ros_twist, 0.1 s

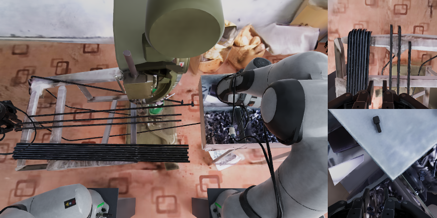R 483 -370 159, -1 0 -100, -58 -81 0, 28. L 313 570 344, 0 -1 -100, 100 6 0, 19. Camera 55 -19 1130, 38 0 -92, 0 -100 0

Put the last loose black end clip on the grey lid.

right_twist: {linear: {x: -0.091, y: 0.059, z: -0.001}, angular: {x: -0.01, y: -0.02, z: -0.23}}
right_gripper: {position: 0.028}
left_twist: {linear: {x: 0.000, y: 0.000, z: 0.000}, angular: {x: 0.00, y: 0.00, z: 0.00}}
left_gripper: {position: 0.019}
